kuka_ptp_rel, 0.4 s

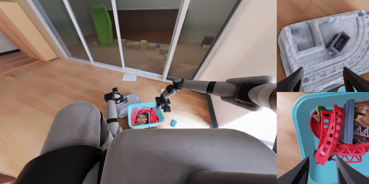R joints -51 42 -68 -88 -48 -51 -53, 412 -115 224, -13 11 -99, -3 99 12, 36. L joints 11 0 12 -114 13 72 3, 533 237 172, 55 -5 -84, 21 -96 19, 54. Torso joints 40. Base. Camera 62 58 772, 70 0 -72, 0 -100 -1

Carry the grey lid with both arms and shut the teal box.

R: PTP_REL {A1 0.00, A2 -7.68, A3 -1.22, A4 -0.19, A5 2.50, A6 3.67, A7 -5.82}
R: GRIP(36.1)
L: PTP_REL {A1 -10.57, A2 -2.02, A3 7.91, A4 21.18, A5 -5.50, A6 -13.90, A7 -2.15}
L: GRIP(47.7)
